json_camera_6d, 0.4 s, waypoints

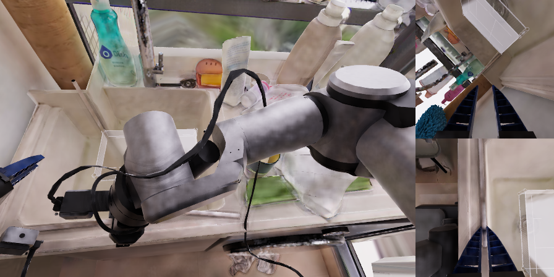R -194 181 447, -51 50 70, -10 -84 53, 8. L -347 49 398, 15 -47 87, -72 55 42, 29. Camera 507, 12 -54 -83
{"right": {"position": [-0.194, 0.181, 0.447], "rotation": [-0.852, -0.201, -0.484, -0.103, -0.841, 0.531], "gripper": 0.008}, "left": {"position": [-0.347, 0.049, 0.398], "rotation": [0.678, 0.689, 0.257, -0.721, 0.553, 0.418], "gripper": 0.029}}

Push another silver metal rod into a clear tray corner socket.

{"right": {"position": [-0.183, 0.141, 0.440], "rotation": [-0.843, -0.208, -0.497, -0.110, -0.836, 0.537], "gripper": 0.000}, "left": {"position": [-0.347, 0.049, 0.398], "rotation": [0.678, 0.689, 0.256, -0.721, 0.553, 0.418], "gripper": 0.031}}
